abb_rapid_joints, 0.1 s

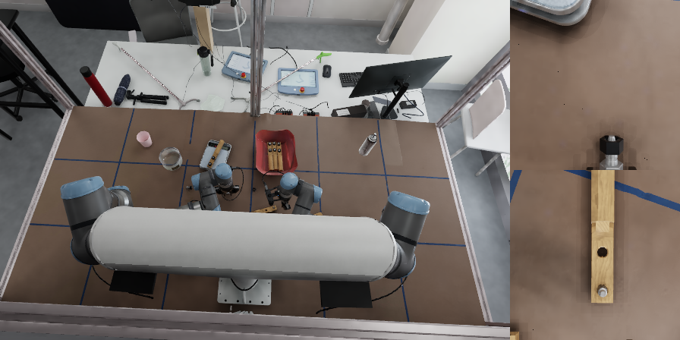R joints 28 -65 106 -90 109 -39, 370 -176 75, 0 0 -100, 94 33 0, 41. L joints -30 -127 -89 -96 -110 -75, 425 128 23, 0 0 -100, 12 -99 0, 34. Camera -155 -25 1609, 42 0 -91, 4 -100 2
T_ROB_R: MoveAbsJ [28.4,-65.0,106.3,-90.3,109.4,-39.2], vmax, fine, tool0;
T_ROB_R: g_MoveTo 41.0;
T_ROB_L: MoveAbsJ [-29.8,-127.2,-89.0,-96.0,-110.1,-74.9], vmax, fine, tool0;
T_ROB_L: g_MoveTo 34.3;

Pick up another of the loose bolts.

T_ROB_R: g_MoveTo 40.5;
T_ROB_L: MoveAbsJ [-29.6,-127.3,-87.9,-97.0,-109.9,-75.1], vmax, fine, tool0;
T_ROB_L: g_MoveTo 0.0;
